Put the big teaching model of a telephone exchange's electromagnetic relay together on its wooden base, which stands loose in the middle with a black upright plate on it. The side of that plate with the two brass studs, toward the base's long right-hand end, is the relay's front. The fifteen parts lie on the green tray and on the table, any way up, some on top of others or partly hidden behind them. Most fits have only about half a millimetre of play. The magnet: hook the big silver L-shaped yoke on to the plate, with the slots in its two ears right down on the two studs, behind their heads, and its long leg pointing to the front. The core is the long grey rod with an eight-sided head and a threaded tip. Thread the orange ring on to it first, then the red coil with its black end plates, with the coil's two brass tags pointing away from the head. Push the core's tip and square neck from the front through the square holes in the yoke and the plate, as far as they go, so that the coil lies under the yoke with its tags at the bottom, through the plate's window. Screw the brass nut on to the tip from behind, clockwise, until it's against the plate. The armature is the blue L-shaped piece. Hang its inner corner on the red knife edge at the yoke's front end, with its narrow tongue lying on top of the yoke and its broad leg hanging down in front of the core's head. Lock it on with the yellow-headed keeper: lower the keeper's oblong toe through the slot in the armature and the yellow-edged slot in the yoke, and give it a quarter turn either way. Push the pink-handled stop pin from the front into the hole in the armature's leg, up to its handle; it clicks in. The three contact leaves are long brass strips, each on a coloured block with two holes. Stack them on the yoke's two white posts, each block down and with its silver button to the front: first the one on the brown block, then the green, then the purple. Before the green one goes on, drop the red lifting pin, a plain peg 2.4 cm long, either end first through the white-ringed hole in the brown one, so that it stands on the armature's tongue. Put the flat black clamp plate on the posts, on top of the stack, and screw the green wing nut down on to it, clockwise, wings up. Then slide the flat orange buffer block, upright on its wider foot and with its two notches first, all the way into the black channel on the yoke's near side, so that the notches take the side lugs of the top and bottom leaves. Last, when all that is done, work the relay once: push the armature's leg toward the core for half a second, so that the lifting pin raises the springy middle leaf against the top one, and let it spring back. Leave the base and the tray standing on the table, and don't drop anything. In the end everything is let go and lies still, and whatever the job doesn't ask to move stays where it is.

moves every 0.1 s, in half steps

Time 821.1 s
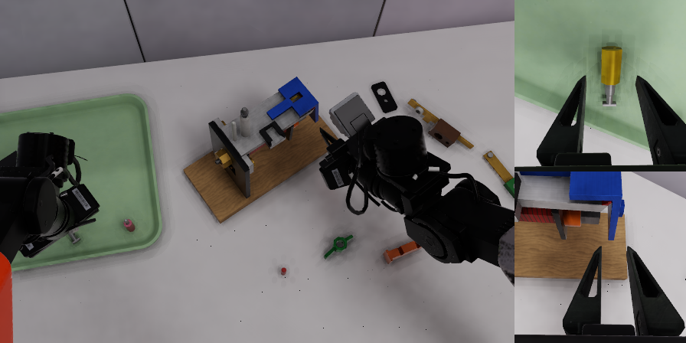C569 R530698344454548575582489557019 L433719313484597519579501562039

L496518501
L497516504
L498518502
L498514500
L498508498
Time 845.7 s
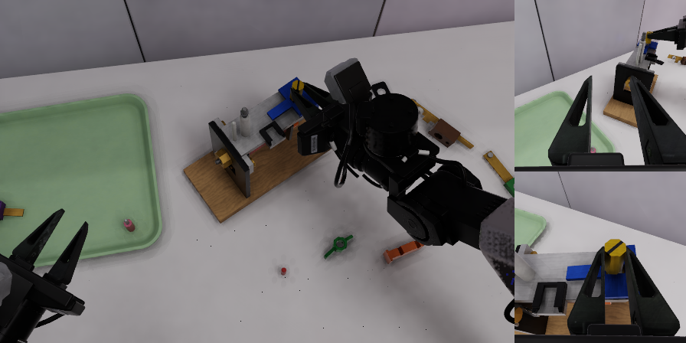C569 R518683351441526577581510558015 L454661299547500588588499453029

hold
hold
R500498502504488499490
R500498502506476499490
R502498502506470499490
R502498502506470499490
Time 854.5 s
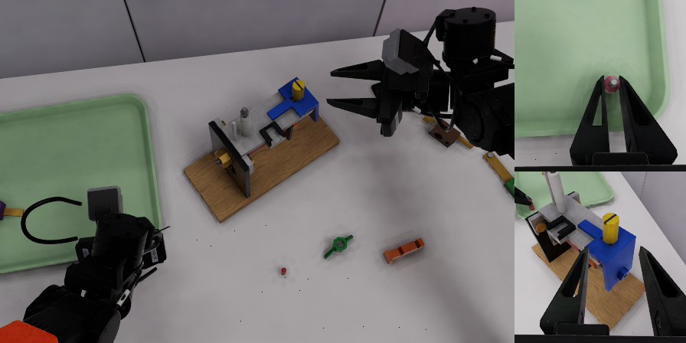C569 R530680350405524518518500598040 L456719313490571570599501513011

L498502502500500500490
L498500502500500500490
L500500500500500500490
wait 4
R497496492486502502495 L502470500
R494492483471504504495 L502440500
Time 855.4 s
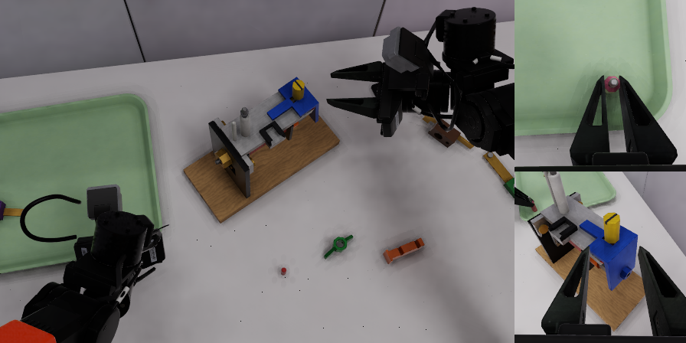C569 R529680349405525517519507598037 L456718313490572568599502513011

R494490485477502503500 L504436503
R494488485479502503500 L523432505513508496490
R496490483471504502500 L538434500517516494490
R496488485477504503500 L538440500517518496490
R496486485477504503500 L547442499519520495490
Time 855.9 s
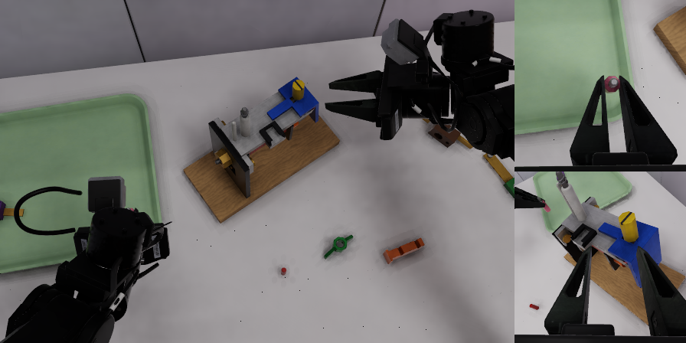C569 R529678345405526514522530593036 L462704313497566575600500504011

R495486481471506502500 L557442500521524493490
R496490483478504501500 L549452499519522495490
R496488485479504503500 L547454497519520495490
R496488483471506502500 L555448498521524495490
R496490485477504503500 L547456497517522494490
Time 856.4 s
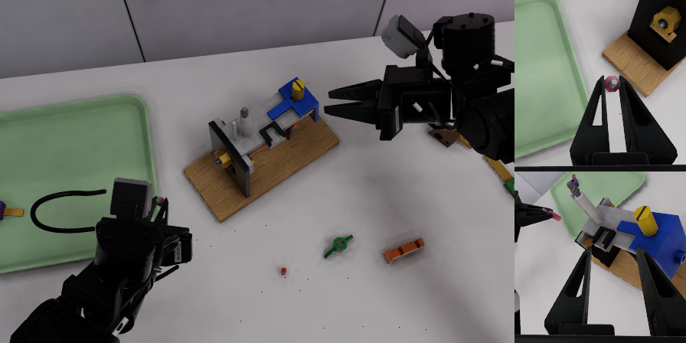C569 R528676342405528513526551582036 L474693314515553583599497484011

R496488485477504503500 L545454497517520494490
R496488483473504502500 L553448498521522495490
R496490483478502501500 L549452497519522495490
R496488483477504503500 L551452499519522495490
R496486483471506504500 L557448500521524493490
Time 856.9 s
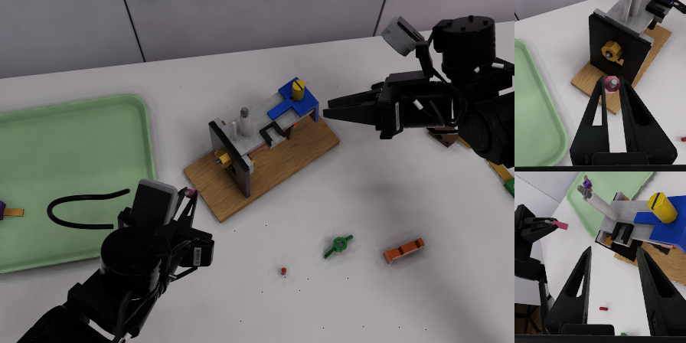C569 R527674338405529510528569566036 L485682314532539586594498466011

R496486485479504503500 L549458499517520494490
R496488485479504503500 L547460499517520496490
R496488483471504502500 L555452498519524495490
R496490485478502501500 L547456499517520494490
R496488485477504503500 L547458499517520496490
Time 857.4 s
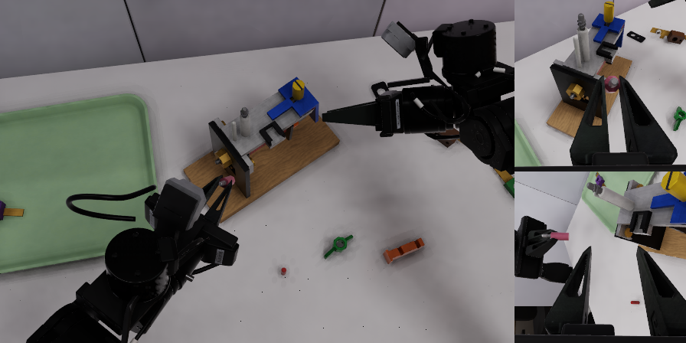C569 R527672335405529507529583548036 L497672313549525584586501449011

R496484483473506504500 L557452498519524495490
R496486483479504503500 L549458497517520494490
R496488483480504501500 L549460497517520496490
R496488483473504502500 L555454498519524497490
R496488485477504503500 L547458499517520494490
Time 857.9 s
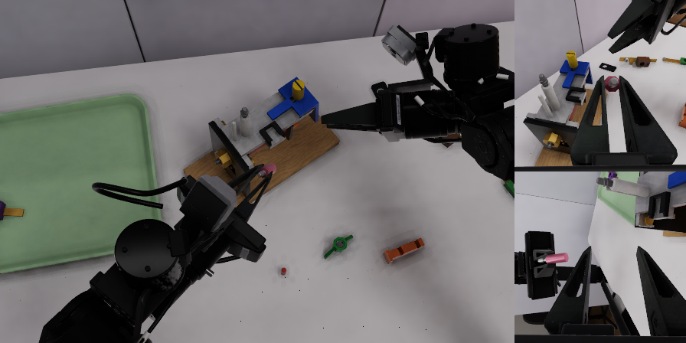C569 R526669331404529505529592526036 L509661313565511575575507434011

R496488485475504502500 L524480500508510497490
R497486481467506503500 L510496499
R495484477463506503500 L504496499
R495482477465506503500 L504496499
R495482477465506505500 L502496498
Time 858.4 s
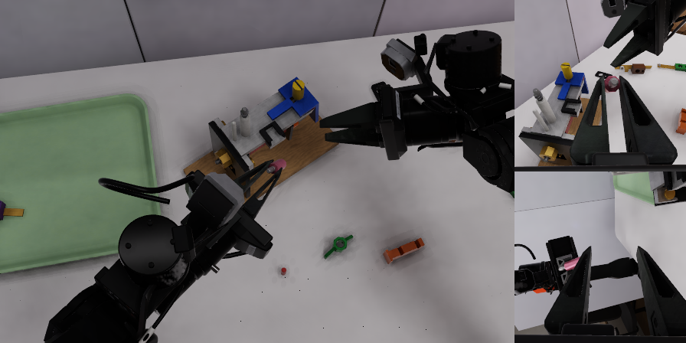C569 R525667327404528502527596494036 L511660313567509574574508433011

R497482477465506505500 L502496498
R495484477465506503500
R495482477465506503500
R495482477465506503500
R497484479465508503500
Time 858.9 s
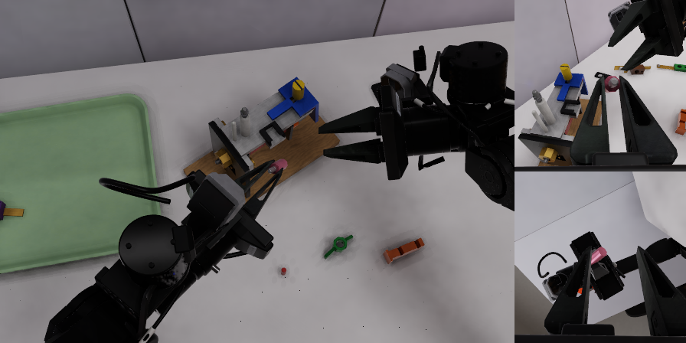C569 R524663322403525498523588460036 L511660313567509574573508432011

R497484479465508503500
R497482479465506503500
R497482479465508505500
R497484479467508505500
R498490486484504502500
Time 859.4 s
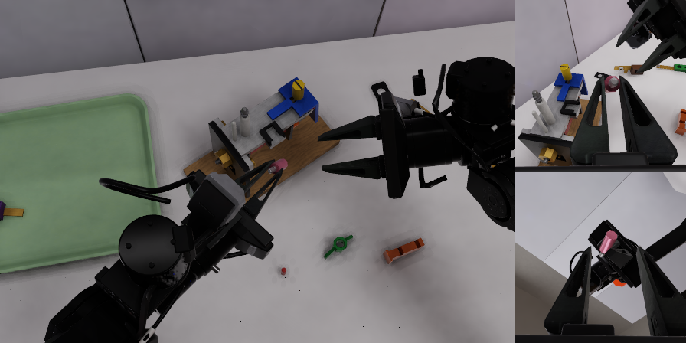C569 R523660318402521497518572432036 L511659313567509574573508432011

R498488488484504502500
R498488490475506502500
R498490488480504501500
R498490488480504501500
R498490488475506502500
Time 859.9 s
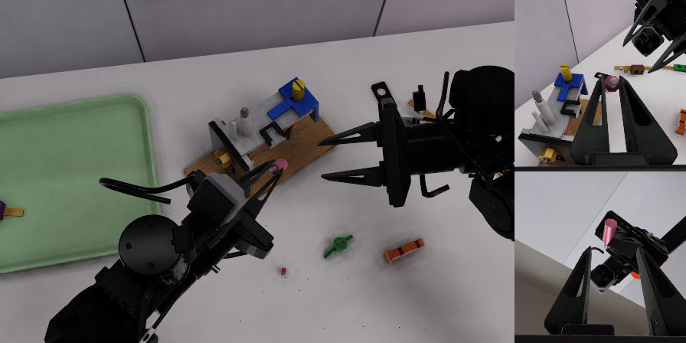C569 R523658315402519496514556419036 L511659313567509574573508432011

R498490488477506503500
R499492492490504502500
R498494498
hold
hold
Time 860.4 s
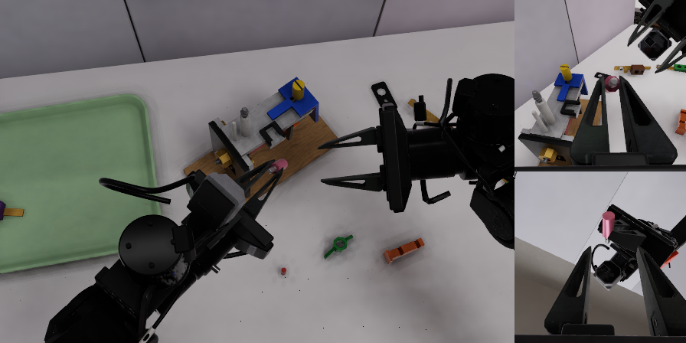C569 R522657314402518497512550415036 L511659313567509574573508432011

hold
R479504503500500500491
R465506505500502500491
R465510505500500500495
R471512506
R475508506
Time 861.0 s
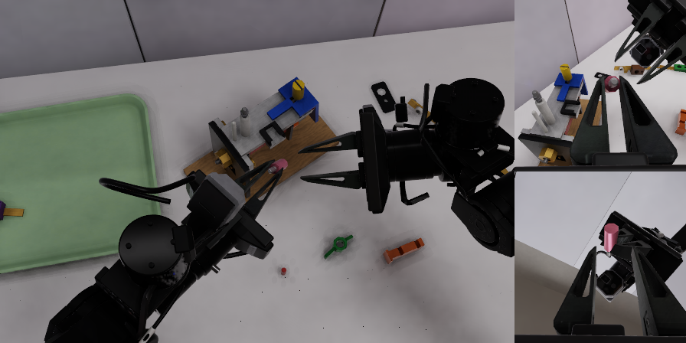C569 R516658314402518497511551415027 L511659313567509574573508432011

R477508505
R483506504
R485504504
R483504504
R481504503
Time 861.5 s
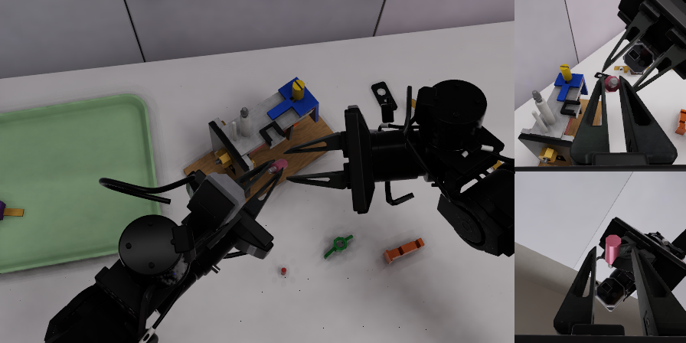C569 R512659314402518497511551415027 L511659313567509574573508432011

R484506502
R490504502
R493502503
R497500504
R497500504500502502473
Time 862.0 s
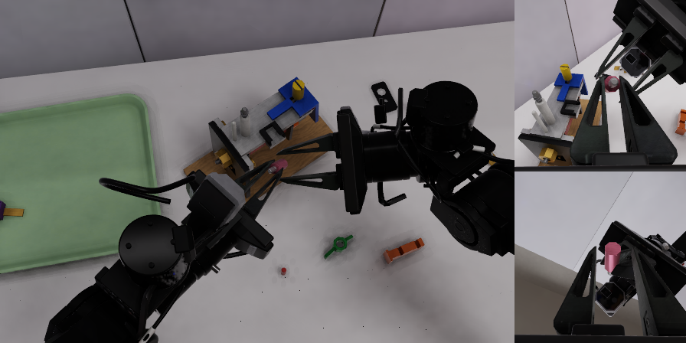C569 R511659314402517497511551415021 L511659313567508574573508433011

R498500502500502502473
R500500502500500500486 L500504498
R500502502498500500486 L500504498
R500502502500500500486
hold
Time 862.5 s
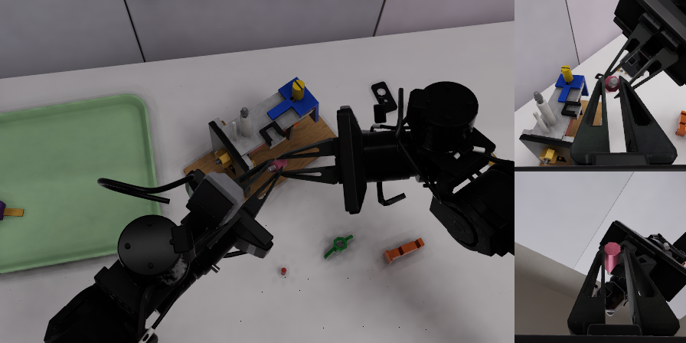C569 R510659314401517497511551415015 L511659313567508574574508433011

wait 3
R501502504498502500490
R501504508
R501502506
R501502506
R501502506
R501504506
R501502506
R501502506
R501502504
R501502504
R501502504
R501502504
R501502504
R501502504
R501500504
hold
R502500502500502498514
R500500502500502500508
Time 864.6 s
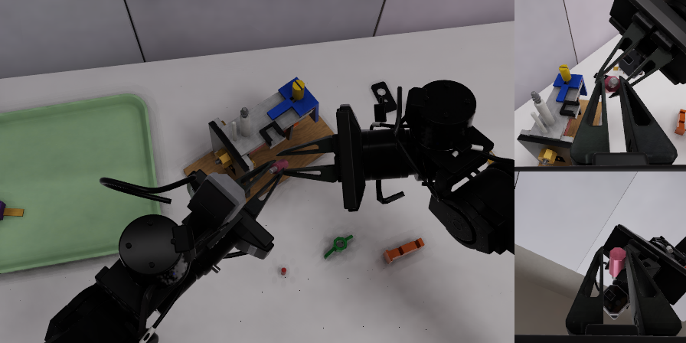C569 R511660316402518499510550414020 L512659313568508573573508432011

R499498496502498500505
R497496492 L495500505
R499496492 L495500503
R499494492 L495500503
R499496492 L495500503
R499496494 L495500503
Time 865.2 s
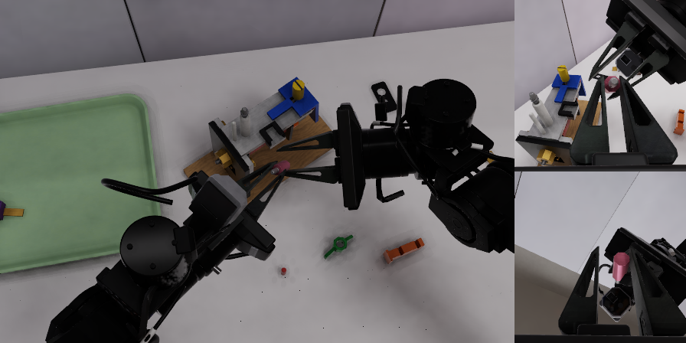C569 R511660316402518499510550414023 L512659313568508573572508432011

R499496496 L495500503
R501498496
hold
hold
R499498492502498502500
R500498488501496504500
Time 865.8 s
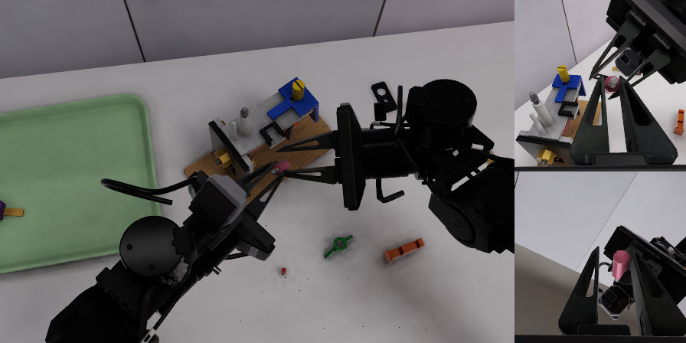C569 R510659315401517498510551415023 L512659313568508573573508432011

R500500488
R503500492
R503500490500500502500
R503498492
R501500496
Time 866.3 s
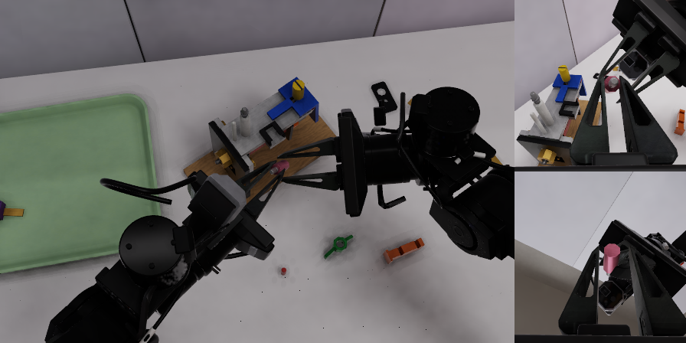C569 R511659313401515497510552415023 L512659313568508573573508432011

R500500498500500500477
R500500500500500500477
R500500498498500500487
R500500498498500500487
R500500498500500500487
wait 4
R500500500500500500514
R500500500500500500509
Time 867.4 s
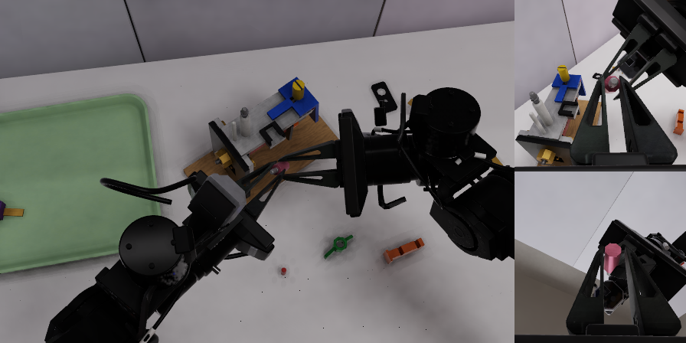C569 R511659313401515497510552415020 L512659313568508573572508432011

R500500500500500500506
hold
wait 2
R503504507
R502508510
R502508510
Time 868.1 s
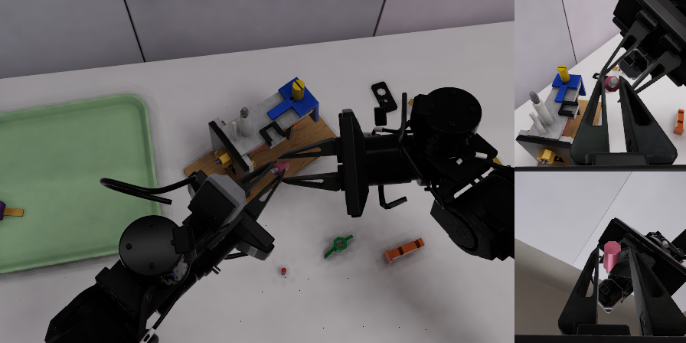C569 R511659313401515497511553416023 L512659313568508573573508432011

R501506508
R501506506
R501504504
R499502504
R499502504
R499502504
hold
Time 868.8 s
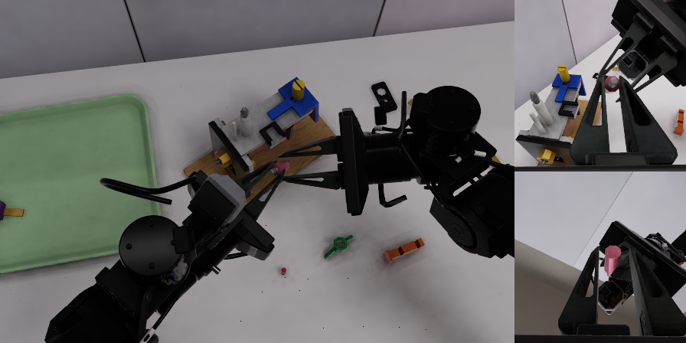C569 R511660314401515497511552415023 L512659313568508573573508432011

hold
hold
hold
R500500500502500500477
R500500500502500500477
R500500498500500500490
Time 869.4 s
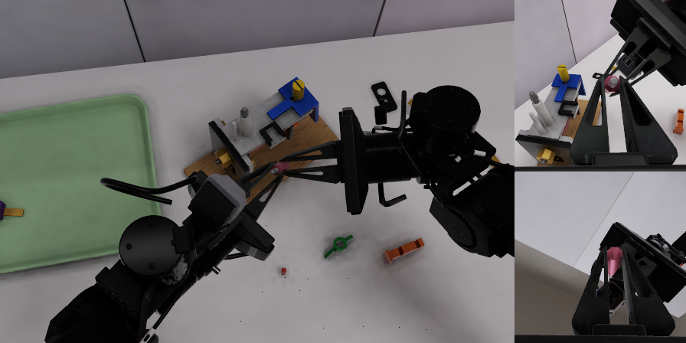C569 R511660314401515497510552415011 L512659313568508573572508431011

R500500500500500500490
R500498500500500500490
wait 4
L500500500500500500516
L500498500500500500516
L502498500500500500512
L502500498
hold
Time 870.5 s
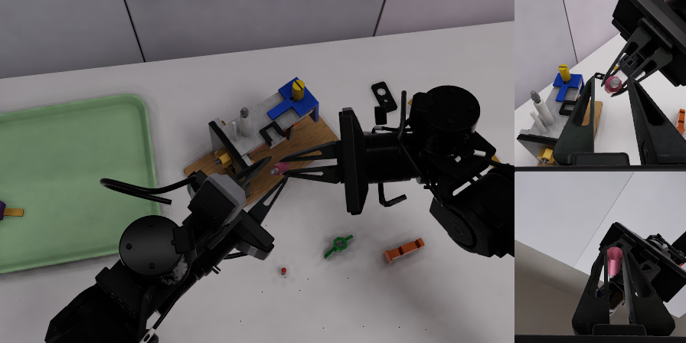C569 R511660314401515497510552415011 L511660313567508573573508432025

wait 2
L481498481
L461496464498500498500
L450488452
L451482450
R516514516507504495490 L439488463503494496500
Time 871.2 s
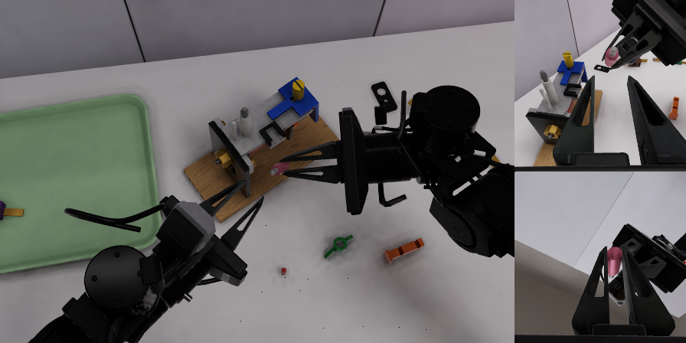C569 R512661315401516498510553416011 L503659305567509574574507433025

R529530535514510488490 L424494479503490494500
R538534544514514486490 L419496488503488494500
R524522530509508491490 L442494493503490494500
R524524530509508491490 L443496492503490494500
R531532539514510490490 L433500490501490494500
